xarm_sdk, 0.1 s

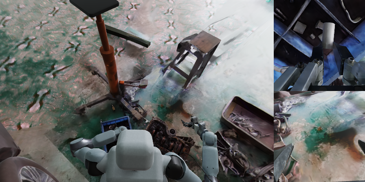R 428 -456 396, 76 29 -58, 38 -93 3, 101. L 279 108 139, 4 -3 -100, 86 -51 5, 16. Camera -86 -3 1631, 54 1 -84, 3 -100 1
right.set_servo_cartesian([428.1, -456.0, 395.6, 176.8, -54.8, 24.8])
right.set_gripper_position(850)
left.set_servo_cartesian([278.9, 107.6, 138.8, 177.1, 0.2, 59.0])
left.set_gripper_position(137)

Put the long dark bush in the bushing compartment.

left.set_servo_cartesian([268.3, 118.5, 85.4, 179.4, -0.2, 63.8])
left.set_gripper_position(0)
